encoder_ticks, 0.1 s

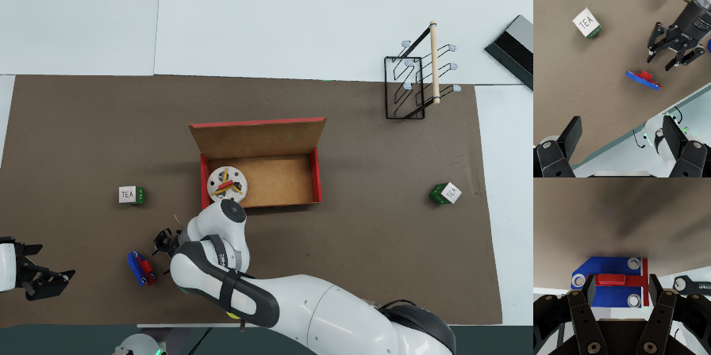R joints 32 43 28 -90 50 138 71, 322 300 54, -43 66 -61, -83 -56 -2, 62. L joints 21 -36 -15 -131 -12 94 47, 363 427 304, -4 -6 -100, -55 -83 7, 88. Camera 458 11 882, 15 -2 -99, 1 -100 2
2413,2540,2362,1025,2614,3615,2856,62,2287,1643,1879,562,1912,3114,2587,88

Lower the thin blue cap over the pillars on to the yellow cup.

2411,2560,2372,1054,2631,3609,2864,62,2287,1638,1880,557,1911,3115,2587,88
